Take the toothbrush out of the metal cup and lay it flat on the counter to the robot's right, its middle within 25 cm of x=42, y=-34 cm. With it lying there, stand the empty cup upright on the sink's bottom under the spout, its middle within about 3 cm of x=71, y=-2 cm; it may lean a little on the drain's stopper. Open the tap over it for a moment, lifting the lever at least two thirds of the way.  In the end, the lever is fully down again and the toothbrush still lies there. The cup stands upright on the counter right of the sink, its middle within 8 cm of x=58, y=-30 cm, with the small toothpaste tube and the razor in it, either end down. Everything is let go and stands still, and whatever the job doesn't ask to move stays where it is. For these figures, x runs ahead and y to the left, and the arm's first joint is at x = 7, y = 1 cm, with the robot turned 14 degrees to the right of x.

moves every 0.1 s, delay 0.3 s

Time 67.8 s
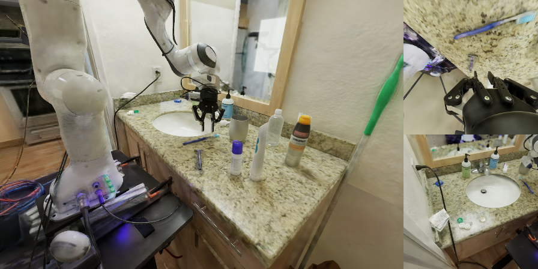C526 R506574407496580440598515514037e434449386

R489503491496502501500
R489503492496502501500
R489503492496502500500
R488503491496503501500
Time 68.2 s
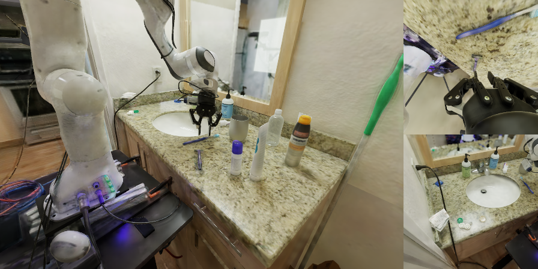C526 R503577405494578438598515510037e434449387

R488503492496503501500
R490501493497502501500
R492500495
R493499496
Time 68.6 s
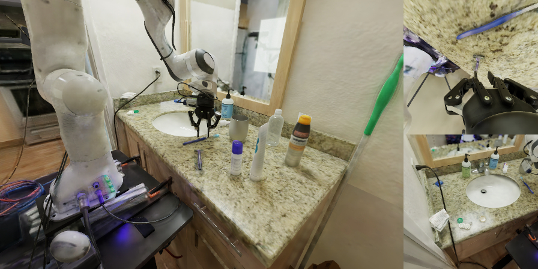C526 R501578403493577437599515507037e435450388

R493498496
R493498496
R493498496
R493498496
R493498496
R494499497
R495499499
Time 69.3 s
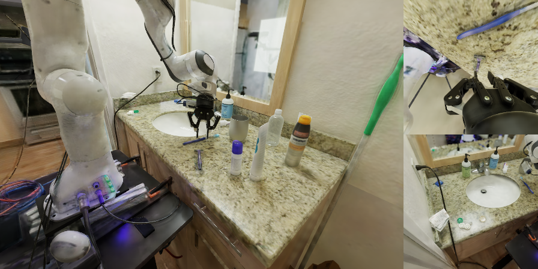C526 R501579403493576436599515506037e435450388

R497499500
R498498500
R499498500
hold
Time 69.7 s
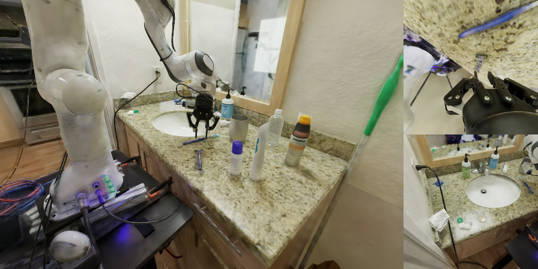C526 R500579402492576435599516506037e435450388

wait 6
R499502499
R499506497
R498514494
R498521491501499500500
R499529489
R501534487
R503534486
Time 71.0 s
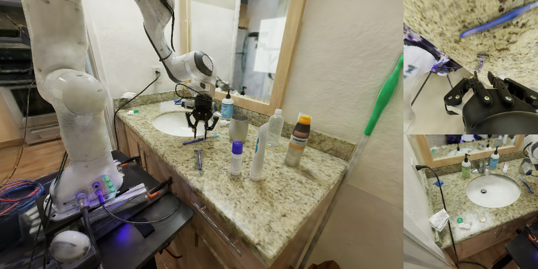C526 R498579401491575434598516506037e435450388

R505531486
R507525489
R508519492
R508514495500498498464
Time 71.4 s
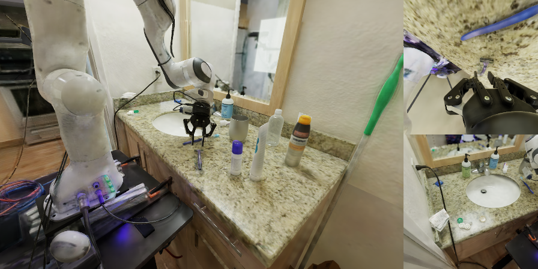C526 R496587398491575435598517506037e437450389

R508510497500498498464
R508509497501498498468
R507509498501498499478
R507508498501498499488
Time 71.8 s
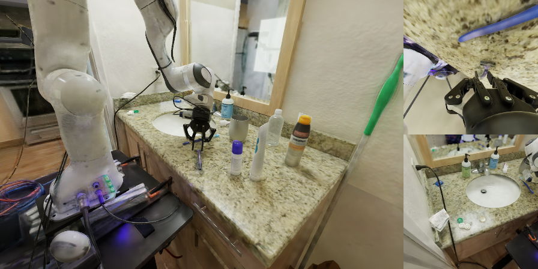C526 R496589396491575435598517505023e438451390

R507508498501498499490
R507508498501498499490
R507508498501498499490
R507508498
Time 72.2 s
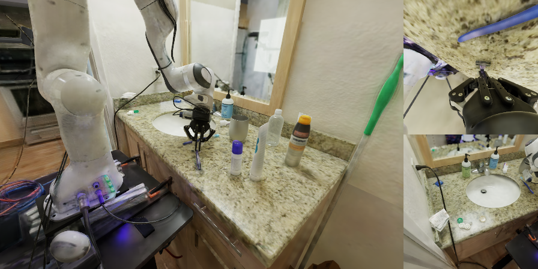C526 R496589396491575435598517506011e438451390

R506508498
R505508498
R503508499
R502504501
R502500504
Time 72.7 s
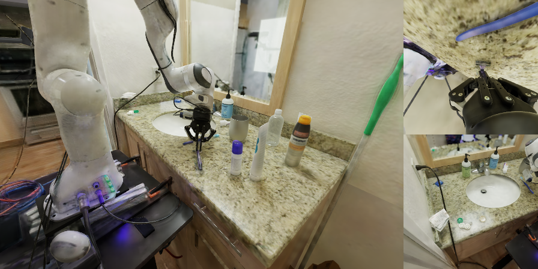C526 R498589396492575435598516507011e438451390

R502487509
R503475514
R503462518
R501451521
R497454518
R494462515
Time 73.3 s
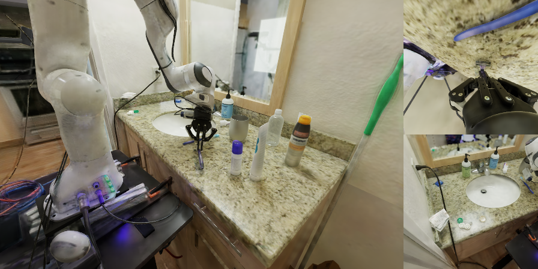C526 R500587398494576435599514507011e437451389

R491475510500500504490
R490484507500501504490
R490489506500501504490
R490491506500501505490
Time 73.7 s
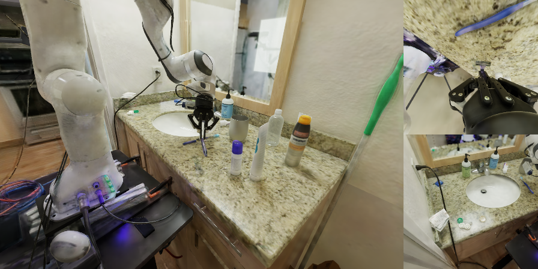C526 R501577401496576435599512508011e434449386

R490491506500501505490
R490491506500501505490
R491491506500501504490
R491491506500501504490
R493492505500500504490
R493493504500500503490
